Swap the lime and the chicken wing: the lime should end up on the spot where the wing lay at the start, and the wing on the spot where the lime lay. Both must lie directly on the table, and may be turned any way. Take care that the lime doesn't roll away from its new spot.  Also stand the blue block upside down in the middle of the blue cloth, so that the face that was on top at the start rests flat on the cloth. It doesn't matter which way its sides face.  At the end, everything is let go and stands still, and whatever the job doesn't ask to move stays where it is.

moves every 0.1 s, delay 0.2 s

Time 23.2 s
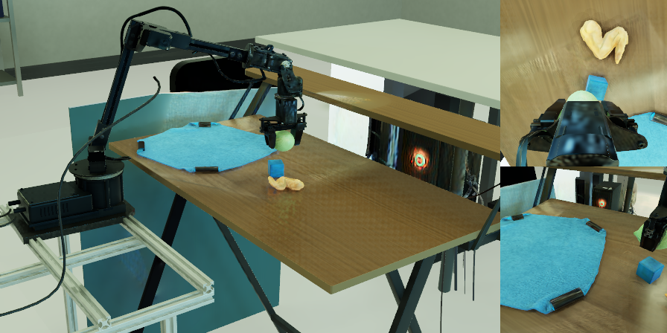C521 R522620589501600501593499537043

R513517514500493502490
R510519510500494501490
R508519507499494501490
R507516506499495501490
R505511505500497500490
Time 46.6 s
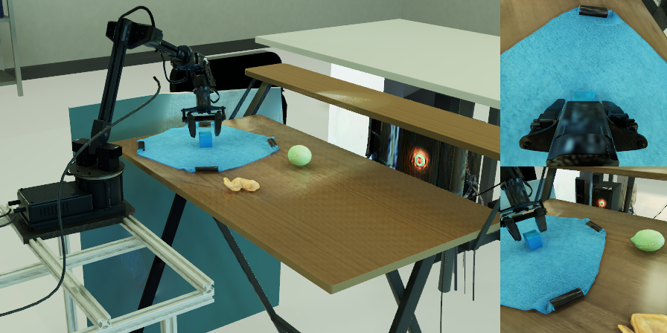C521 R478627629509589455598499517044

R501498496520501504500
R501499495519501504500
R501499495519501504500
R501500495519501504500
R501501496519501504500
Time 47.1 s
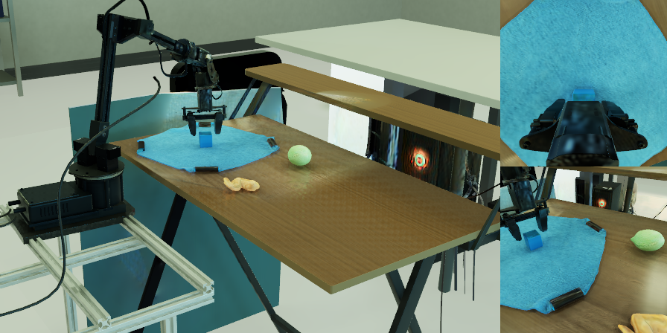C521 R478627629502599489598500518044

R501502495519502504500
R501502495519502503500
R501502494519502503500
R501502495519502504500
R502503495519503504500
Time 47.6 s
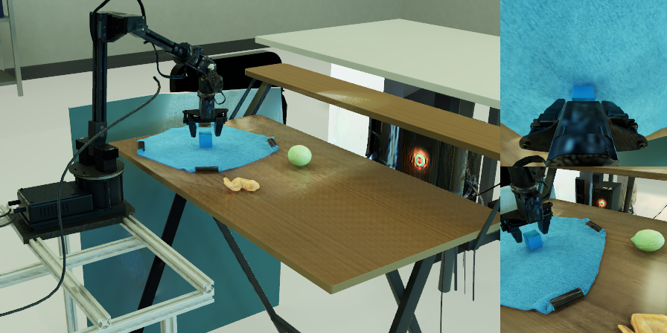C521 R477628629494597524598501520044

R502505494518503504500
R501507494516503503500
R501508494513503502500
R501508494511503503500
R500510495514503504500
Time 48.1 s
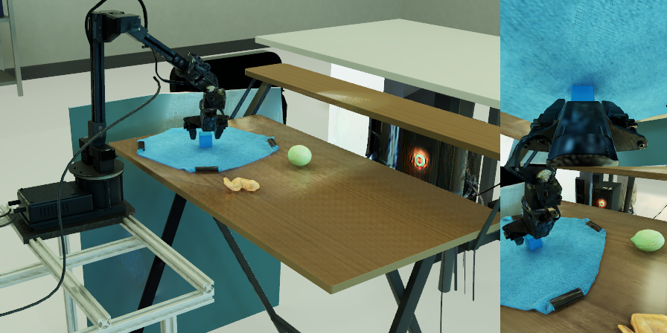C521 R477628629488583554598500521044

R499510496516503504500
R499510494509503504500
R498507495502502504500
R499504497
R499503497
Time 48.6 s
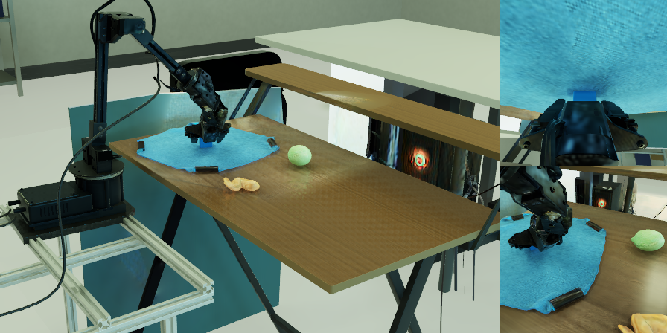C521 R478630629488571570598498518044

R498502497
R498502498
R499502499
hold
hold
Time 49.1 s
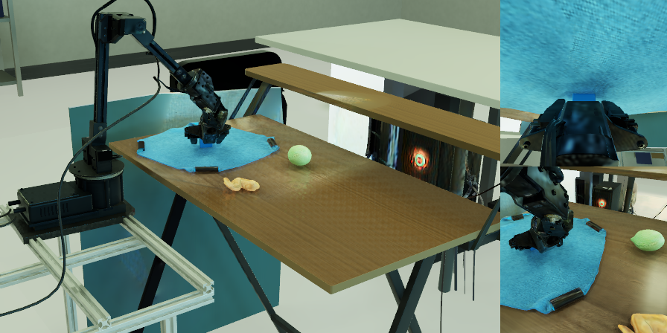C521 R478630629488571570598499518044

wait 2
R500500500500500500472
R500500500500500499472
R500500500500500499485
R500501499500500500489
R500500499500500500489
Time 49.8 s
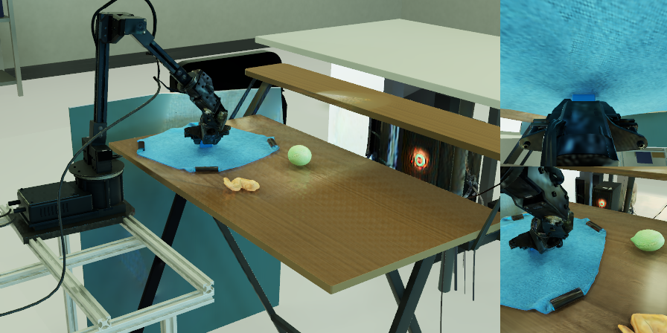C521 R478630628488570570598499518028

R500500500500500500489
R501493501492500499490
R502485503484500497490
R501485504481497494490
R501487506482497493490
R501490506483497493490
R500491506484497493490
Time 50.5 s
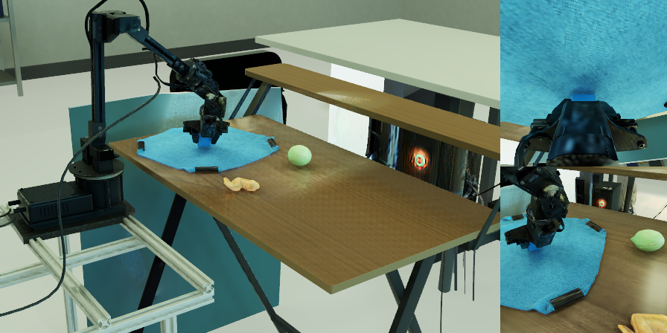C521 R477629626488587547599506514028

R499493506483497494490
R499495506483497495490
R500495507483497495490
R500495506482497495490
R499496506482497496490
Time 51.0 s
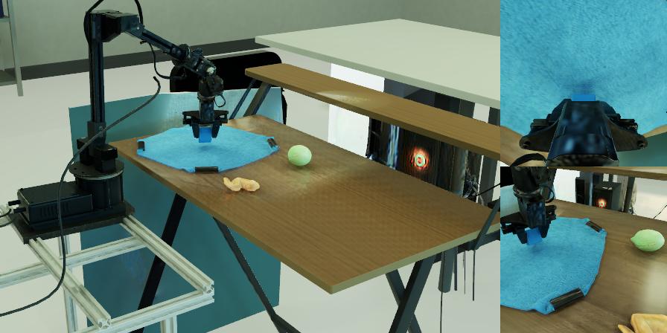C521 R478627626497599513599501515028

R499496506482498496490
R500497507482498495490
R500498507481498496490
R500498506481498496490
R500499506482498495490
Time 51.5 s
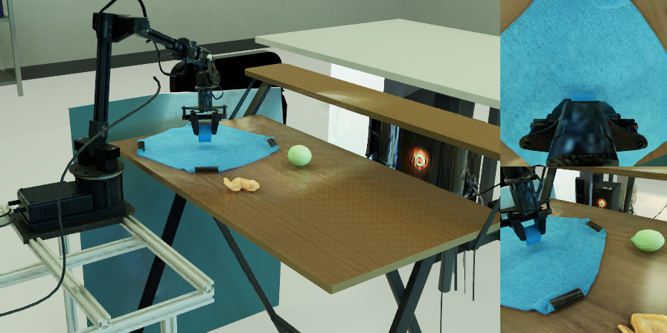C521 R478626626501598481599502515028

R500500506482498495490
R501500506482498496490
R501501506482499496490
R500501506482499495490
R500504505483498495490
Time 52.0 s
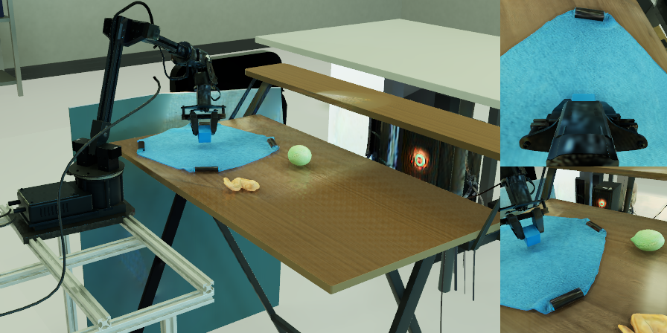C521 R478626626506586449599502515028

R500506505485499496490
R500505505488499497490
R501505504495499497490
R501505503
R502502504
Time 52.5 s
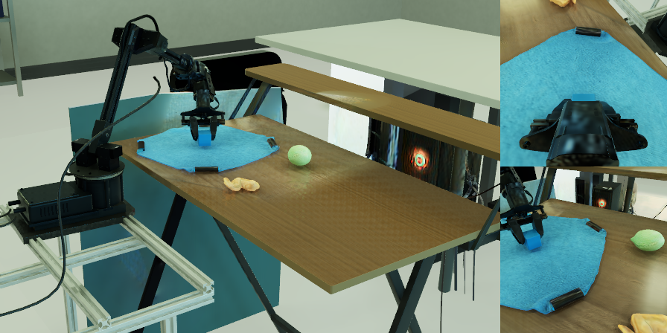C521 R477629626509571430599503515028

R501501503
R501500503
R502499503
R501499503
R501499503
R501499503
R501500502
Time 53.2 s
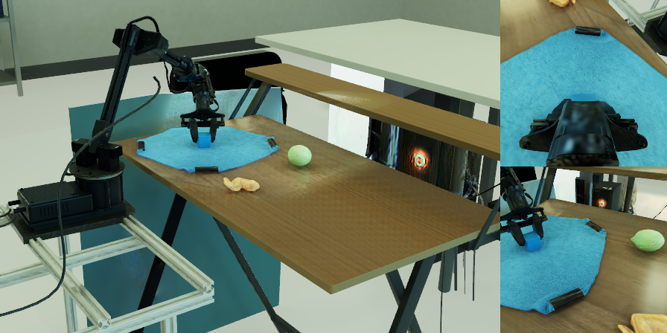C521 R477629626509570429599502515028

hold
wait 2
R500500501500500499516
R500500500500500500516
R500500500500500500511
hold
